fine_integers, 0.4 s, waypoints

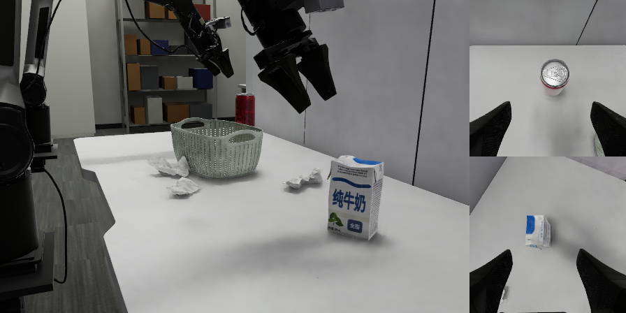R 399 -282 200, 38 -38 -84, -83 -54 -13, 74. L 477 325 209, 55 2 -84, 3 -100 0, 90. Camera 81 -800 255, 35 91 -23, 93 -36 0
39923,-28201,19999,25046,-14233,8056,7441,47697,32471,20904,-30021,-435,-8981,8983

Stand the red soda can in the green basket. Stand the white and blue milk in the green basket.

42578,-27096,17595,23961,-14641,8597,7362,49256,32084,19874,-30049,-305,-8980,8896
